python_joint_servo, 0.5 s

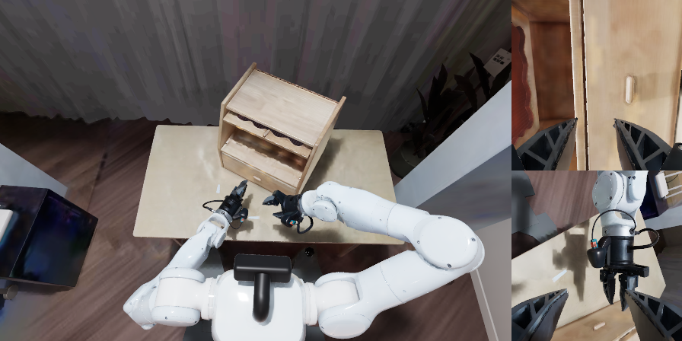R joints -117 47 110 -133 26 -15 16, 312 -35 276, 11 62 -77, 43 67 60, 55. L joints 100 -55 -60 -110 64 8 0, 453 76 146, 88 -45 -13, -11 6 -99, 36. Camera -24 10 1246, 45 2 -89, 5 -100 0
right.servo_j([-2.045, 0.824, 1.912, -2.318, 0.452, -0.269, 0.276])
right.gripper.move(0.055)
left.servo_j([1.737, -0.959, -1.053, -1.926, 1.125, 0.144, -0.002])
left.gripper.move(0.036)

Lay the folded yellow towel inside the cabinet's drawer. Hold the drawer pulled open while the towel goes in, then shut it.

finish()
